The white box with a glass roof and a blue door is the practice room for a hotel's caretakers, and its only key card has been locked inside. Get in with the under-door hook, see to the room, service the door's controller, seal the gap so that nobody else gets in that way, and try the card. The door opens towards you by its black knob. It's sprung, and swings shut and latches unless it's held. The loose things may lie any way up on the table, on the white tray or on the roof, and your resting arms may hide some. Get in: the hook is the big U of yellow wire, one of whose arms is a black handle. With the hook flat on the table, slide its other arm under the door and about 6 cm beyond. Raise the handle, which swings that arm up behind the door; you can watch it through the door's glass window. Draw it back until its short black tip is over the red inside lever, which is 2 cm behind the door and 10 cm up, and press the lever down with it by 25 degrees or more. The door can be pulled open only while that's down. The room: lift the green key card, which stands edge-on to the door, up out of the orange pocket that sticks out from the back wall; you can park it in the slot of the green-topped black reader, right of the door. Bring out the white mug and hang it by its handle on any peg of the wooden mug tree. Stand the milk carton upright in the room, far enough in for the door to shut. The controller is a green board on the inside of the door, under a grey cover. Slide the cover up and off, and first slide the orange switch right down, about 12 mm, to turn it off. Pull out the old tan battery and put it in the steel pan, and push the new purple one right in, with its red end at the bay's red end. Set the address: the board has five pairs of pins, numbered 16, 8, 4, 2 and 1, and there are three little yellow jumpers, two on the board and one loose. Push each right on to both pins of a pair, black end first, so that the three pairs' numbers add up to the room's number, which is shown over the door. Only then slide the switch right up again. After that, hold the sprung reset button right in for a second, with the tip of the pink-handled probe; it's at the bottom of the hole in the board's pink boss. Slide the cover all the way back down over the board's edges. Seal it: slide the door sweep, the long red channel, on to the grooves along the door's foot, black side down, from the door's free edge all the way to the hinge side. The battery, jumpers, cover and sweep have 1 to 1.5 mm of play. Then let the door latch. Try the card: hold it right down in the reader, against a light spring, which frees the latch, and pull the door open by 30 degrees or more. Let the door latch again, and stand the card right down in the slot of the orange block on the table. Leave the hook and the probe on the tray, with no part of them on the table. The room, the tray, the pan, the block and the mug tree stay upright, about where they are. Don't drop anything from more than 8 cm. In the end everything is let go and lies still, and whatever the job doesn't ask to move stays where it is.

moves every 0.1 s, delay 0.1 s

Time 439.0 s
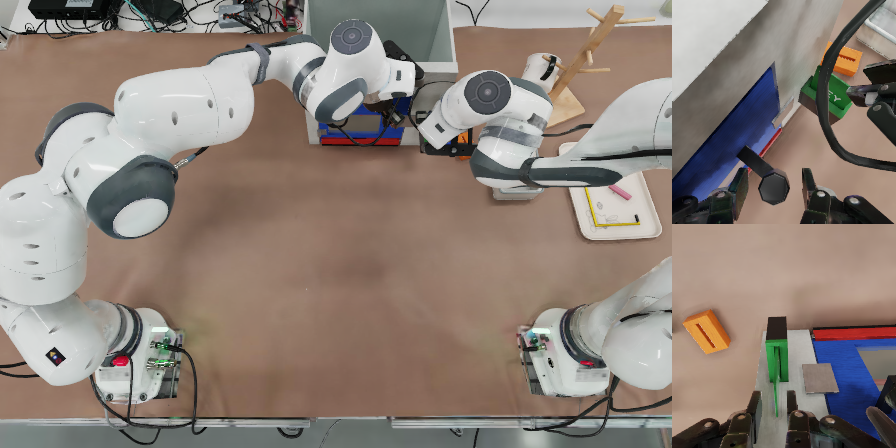C569 R558710400501588547400500501022e623593293 L529710404529593522561500421046e418621319

hold
R501507503
R501515506
R501521509
R501524511
R501522513
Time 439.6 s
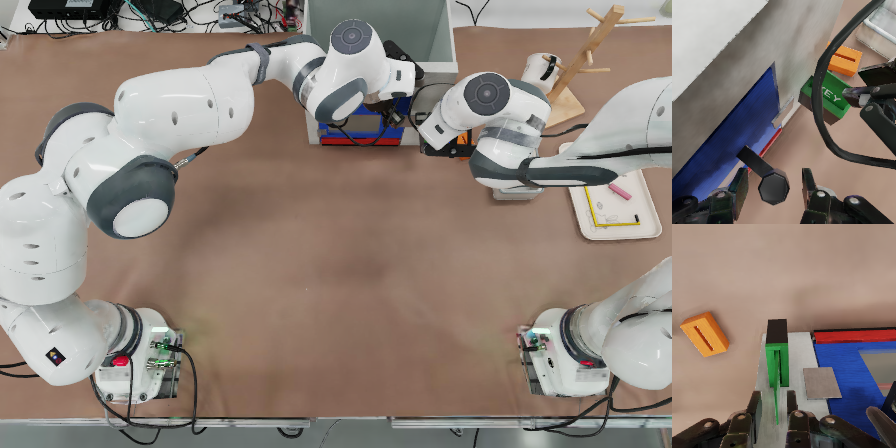C569 R559714401500589546400500501022e621594295 L529710404529593522561500421046e418621319

R501518513
R500513511
R501510510
R501506507
